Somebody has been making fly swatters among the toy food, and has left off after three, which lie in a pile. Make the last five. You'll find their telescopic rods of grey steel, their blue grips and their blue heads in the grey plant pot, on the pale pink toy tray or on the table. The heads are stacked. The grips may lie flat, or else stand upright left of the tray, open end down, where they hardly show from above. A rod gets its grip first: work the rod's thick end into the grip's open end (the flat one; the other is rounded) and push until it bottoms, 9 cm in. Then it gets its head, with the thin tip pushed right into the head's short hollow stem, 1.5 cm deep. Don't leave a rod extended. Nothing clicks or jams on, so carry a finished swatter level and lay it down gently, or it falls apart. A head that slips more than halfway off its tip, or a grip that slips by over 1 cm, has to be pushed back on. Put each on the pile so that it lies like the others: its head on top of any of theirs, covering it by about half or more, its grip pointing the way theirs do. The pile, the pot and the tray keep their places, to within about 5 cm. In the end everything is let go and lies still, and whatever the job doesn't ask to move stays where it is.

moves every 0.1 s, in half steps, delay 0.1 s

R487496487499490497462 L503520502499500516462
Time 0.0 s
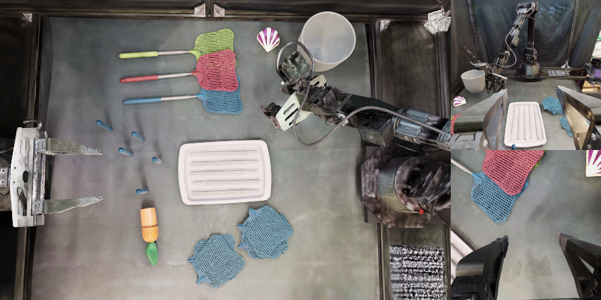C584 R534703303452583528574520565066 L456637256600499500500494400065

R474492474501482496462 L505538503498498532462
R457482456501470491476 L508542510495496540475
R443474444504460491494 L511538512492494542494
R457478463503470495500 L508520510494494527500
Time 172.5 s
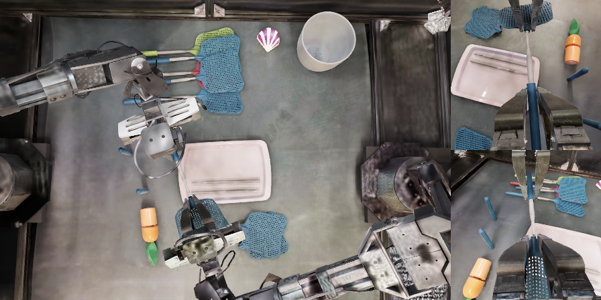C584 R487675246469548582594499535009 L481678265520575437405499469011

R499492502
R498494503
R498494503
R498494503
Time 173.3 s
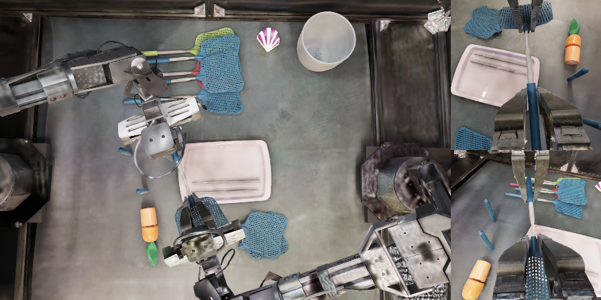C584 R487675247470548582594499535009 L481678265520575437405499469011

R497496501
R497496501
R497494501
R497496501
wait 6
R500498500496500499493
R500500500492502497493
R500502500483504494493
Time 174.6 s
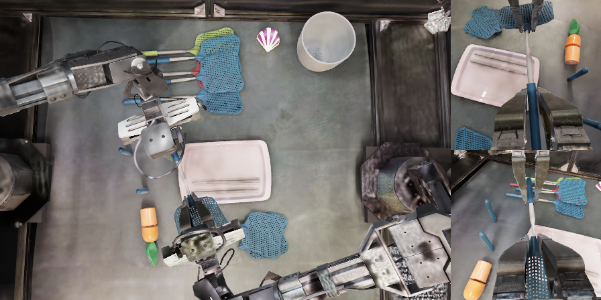C584 R487674247470550581594500535009 L481678265520575437405499469011

R499500502477504492493
R501500503474504493493
R499502504472504491493
R499502504472502491493
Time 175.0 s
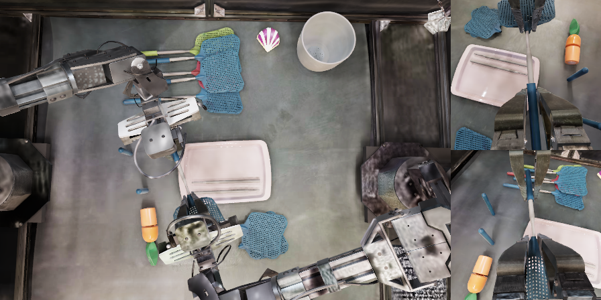C584 R487674247475562574594499533009 L481678265520575437405499469011

R499502504472502491493
R499502504472502491493
R498504503473502490493
R498504503473500490493
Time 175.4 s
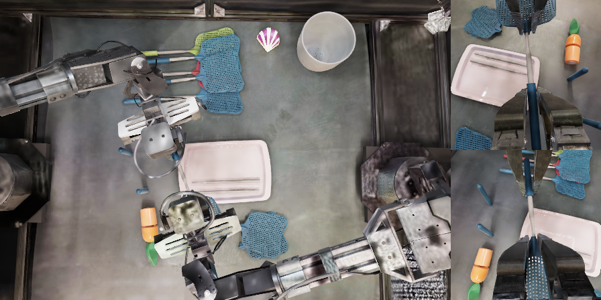C584 R487674248480575563595499532009 L481678265520575437405499468011

R498506503475500491493
R499506504475500491493
R499506502477500492493
R498506499480500494493
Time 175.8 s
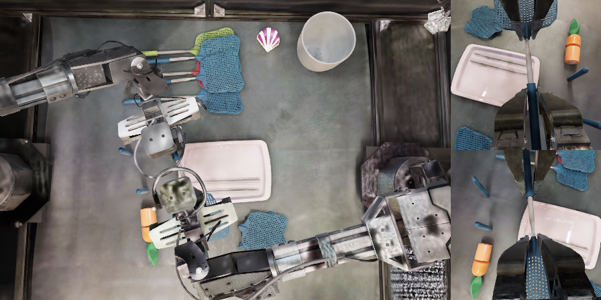C584 R486675250484584552595498532009 L481678265520575437405499468011

R497506501484500495493
R498506503491500496493
R497506505
R498508503
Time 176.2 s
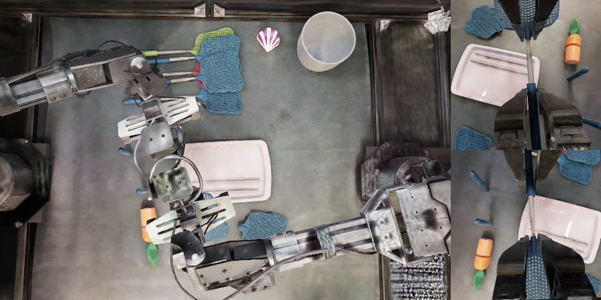C584 R486674250485587547595498532009 L481678265520575437405499468011

R499508504
R498508503
R499506504
R499508504499502497519
R499508504501500498519
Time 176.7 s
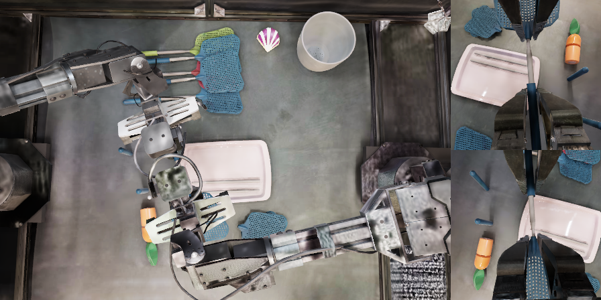C584 R486674250486588546595499532012 L481678265520575437405499468011

R501508503501500498514
R501510491
R502510487
R502508489
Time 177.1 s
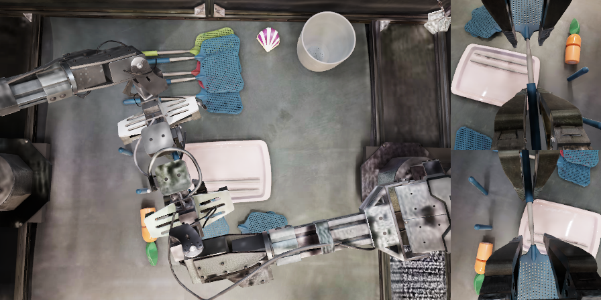C584 R486674252486587547595498531025 L481678265520575437405499468011

R502506489
R502490487
R503476485
R505458482500506500500 L497502508500494500490
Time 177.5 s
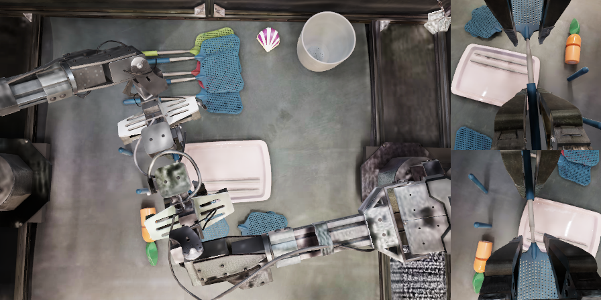C584 R486674251487587547595497532025 L481678265520575437405499468011

R507446478499514502500 L496504517500488500490
R512456474499526502500 L494510534500474500490
R515470474499536502500 L490510553500462500490
R519488479499542502500 L488510566501454498490
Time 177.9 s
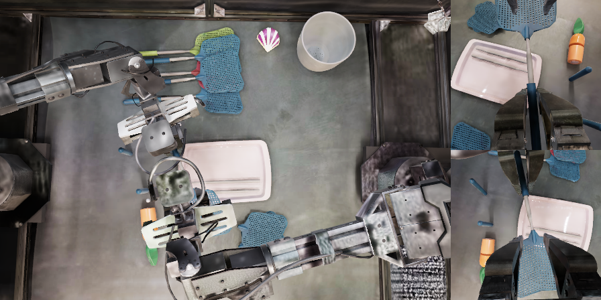C584 R488667247493587548598498518025 L481680269527575440409499458011

R525500483499544502500 L487510568501452498490
R524510492499544502500 L488512566499454497490
R523520501499544502500 L486514565499454497490
R520526506497544501500 L486514565501454498490
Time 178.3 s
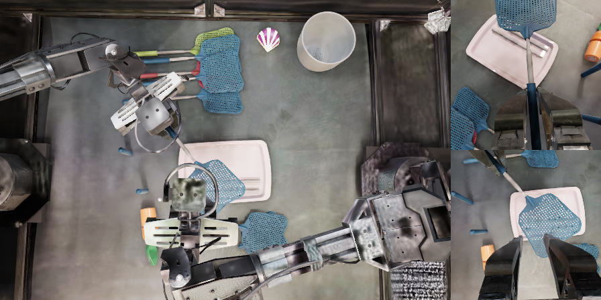C584 R492668245505587549600499491025 L479683279543575449423499436011

R517526511499546502500 L486516565501452498490
R515528517500548500500 L486518562500454500490
R515528521500548500500 L485518564500454500490
R515528521497548501500 L486520562501454498490
